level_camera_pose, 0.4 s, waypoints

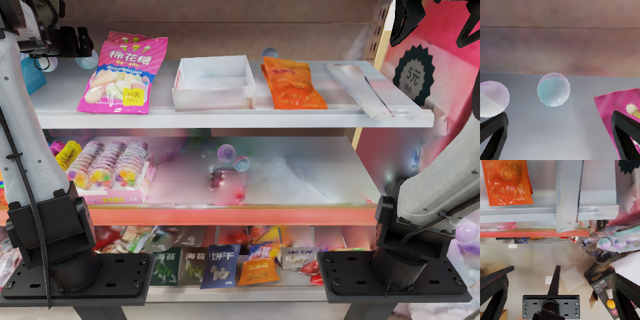R 279 103 443, -2 88 48, 100 2 0, 98. L -441 207 777, -7 32 95, 100 -1 8, 98. Camera 598, 0 60 80, 100 -1 0
R570526361498588548600502500098 L390552444493532595600499508098

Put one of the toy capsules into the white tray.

L390552454494532595600502506098
